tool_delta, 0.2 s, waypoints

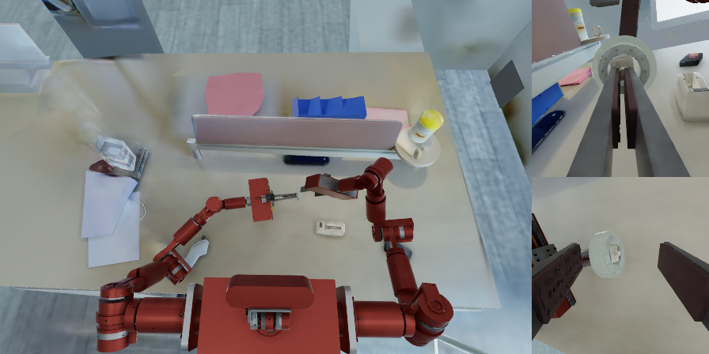R 160 1035 405, -42 88 24, 89 45 -9, 57. L 101 1083 407, 99 2 14, 13 21 -97, 3. Camera 1213, -1 91 41, 100 1 0

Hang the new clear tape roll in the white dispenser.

R492480499468499481487 L497501500500499500497
